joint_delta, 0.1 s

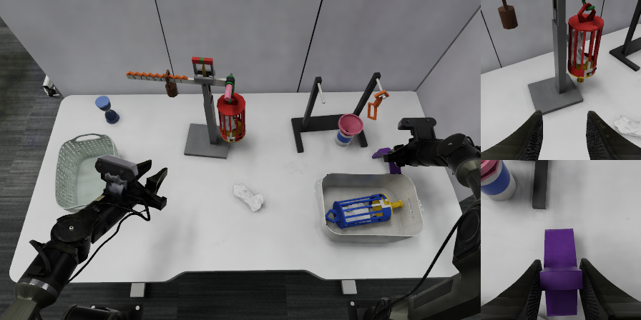R joints -23 103 -64 27 32 -52, 405 -413 102, 48 8 -87, 16 -99 0, 28. L joints -8 57 -30 -74 18 86, 295 192 244, 78 -42 -46, -47 -88 0, 33. Camera -1 11 857, 46 0 -89, -1 -100 0

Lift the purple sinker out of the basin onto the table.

R495504500523496481473 L500500500500500500501
